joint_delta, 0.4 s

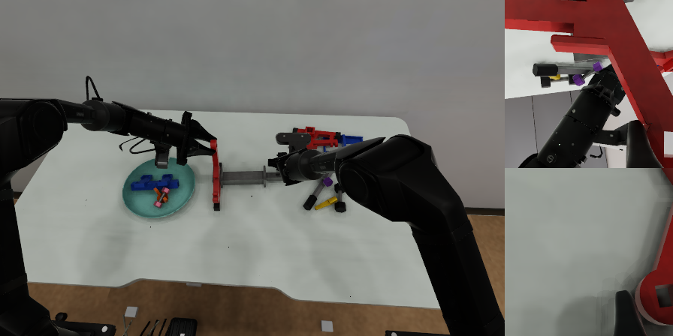R joints 31 143 -85 -86 30 111, 490 -110 27, 65 -16 -74, -8 -99 14, 45. L joints 0 132 -84 -72 60 -41, 447 123 133, 14 -83 -54, 99 8 14, 32. Camera 10 -9 658, 58 3 -82, 6 -100 0

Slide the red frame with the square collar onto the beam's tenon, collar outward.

R488526467499490489501 L500500500500500500468
